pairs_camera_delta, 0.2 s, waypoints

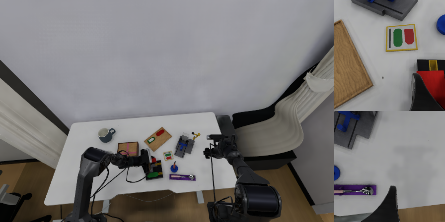R 263 242 851, 3 40 92, 100 -1 -3, 72. L -89 323 1003, 70 18 69, 25 84 -48, 29. Camera 1058, -2 -62 -79

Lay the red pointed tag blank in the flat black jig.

R: position x=+0 y=+1 z=+0 rotation rx=-0.2 ry=+0.0 rz=+0.4 grip=+1 | L: position x=+6 y=+19 z=+6 rotation rx=+0.6 ry=+3.0 rz=+2.3 grip=-7
